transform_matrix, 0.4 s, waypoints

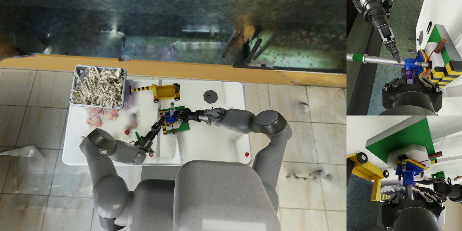R 492 57 138, 18 85 -50, -98 21 0, 22. L 474 108 102, 86 -51 -10, -14 -4 -99, 17. Camera 70 47 1388, 32 0 -95, 5 -100 1
right matrix: -0.102 -0.977 0.185 0.492 -0.485 0.211 0.849 0.057 -0.869 -0.003 -0.495 0.138; gripper: 0.022
left matrix: -0.496 -0.139 0.857 0.474 -0.862 -0.035 -0.505 0.108 0.101 -0.990 -0.103 0.102; gripper: 0.017

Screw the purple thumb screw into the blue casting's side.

right matrix: -0.104 -0.978 0.179 0.490 -0.486 0.207 0.849 0.057 -0.868 0.001 -0.497 0.137; gripper: 0.000
left matrix: -0.492 0.152 0.857 0.479 -0.865 0.032 -0.501 0.109 -0.104 -0.988 0.116 0.102; gripper: 0.000
